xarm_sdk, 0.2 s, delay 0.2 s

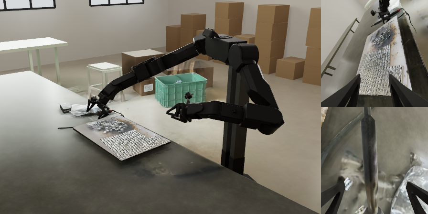R 696 -311 33, 63 2 -78, 48 -80 37, 98. L 393 198 181, 65 -70 -28, -67 -37 -64, 46. Camera 991 1683 803, -32 -88 -34, -94 34 0
right.set_servo_cartesian([696.2, -311.0, 32.8, 154.8, -30.4, 44.5])
right.set_gripper_position(834)
left.set_servo_cartesian([393.0, 197.5, 180.7, -113.5, -45.9, -119.7])
left.set_gripper_position(391)

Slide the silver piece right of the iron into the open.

right.set_servo_cartesian([664.8, -327.8, 22.6, 157.8, -26.8, 43.2])
right.set_gripper_position(850)
left.set_gripper_position(389)
